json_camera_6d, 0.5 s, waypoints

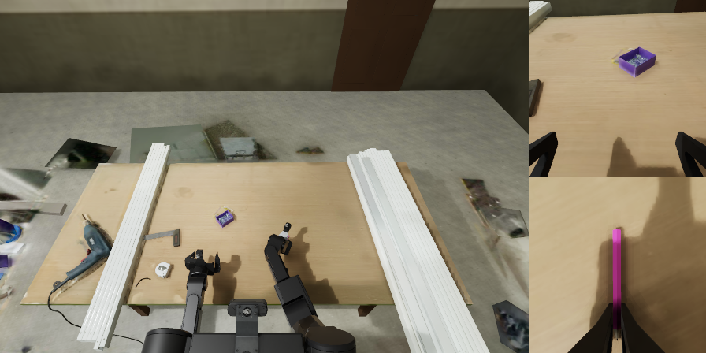R 89 343 1347, 21 32 92, 88 34 -32, 6. L -265 350 1225, 1 -46 89, 100 2 0, 99. Camera 1250, -1 -66 -75
{"right": {"position": [0.089, 0.343, 1.347], "rotation": [0.422, -0.881, 0.213, 0.882, 0.345, -0.321], "gripper": 0.006}, "left": {"position": [-0.265, 0.350, 1.225], "rotation": [0.023, -0.889, -0.457, 1.000, 0.023, 0.004], "gripper": 0.099}}

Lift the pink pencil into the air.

{"right": {"position": [0.088, 0.343, 1.348], "rotation": [0.417, -0.883, 0.216, 0.886, 0.341, -0.314], "gripper": 0.008}, "left": {"position": [-0.266, 0.353, 1.225], "rotation": [0.023, -0.889, -0.457, 1.000, 0.023, 0.004], "gripper": 0.099}}
